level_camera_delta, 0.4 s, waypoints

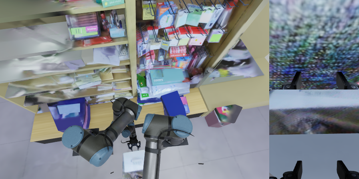R 0 1526 -159, -9 64 76, 99 0 13, 60. L -31 1627 113, 13 57 -81, -99 1 -15, 60. Camera 1804, -2 88 47, 100 2 0

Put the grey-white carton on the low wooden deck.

R499500507501501500501 L500500500500500500499
